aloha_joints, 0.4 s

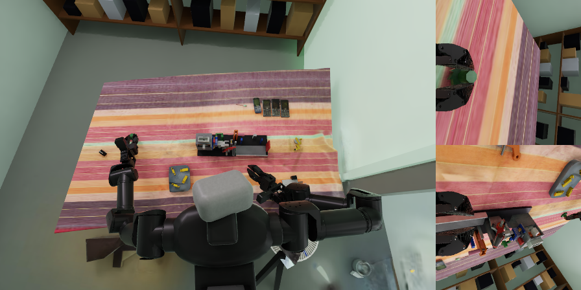R joints -26 -84 93 -130 11 10 -29, 283 -170 116, 69 57 -44, 63 -17 76, 20. L joints -3 38 0 -72 40 14 1, 546 539 39, 84 17 -51, 20 -98 0, 22. Camera 66 0 1286, 30 0 -96, -5 -100 -2
[-0.054, 0.656, -0.003, -1.249, 0.706, 0.253, 0.015, 0.24, -0.454, -1.458, 1.619, -2.276, 0.195, 0.179, -0.506, 0.21]

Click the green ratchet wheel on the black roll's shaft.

[-0.015, 0.690, 0.032, -1.353, 0.745, 0.317, 0.052, 0.00, -0.454, -1.458, 1.619, -2.276, 0.195, 0.179, -0.506, 0.22]
